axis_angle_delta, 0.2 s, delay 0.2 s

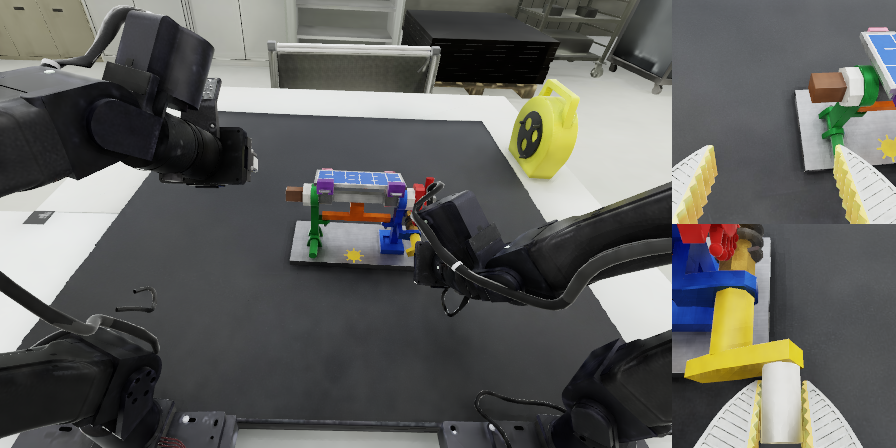R 280 -138 81, 77 0 -64, 0 -100 0, 14. L 274 182 251, 76 -14 -63, -10 -99 10, 49. Camera -155 38 522, 76 -1 -65, 2 -100 4

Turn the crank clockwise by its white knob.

right position: 0.3 0.2 1.0; rotation: 0.58 -0.54 -0.61 0.9; gripper: 1.0
left position: 0.0 0.0 0.0; rotation: 0.71 0.65 0.27 0.1; gripper: 5.0
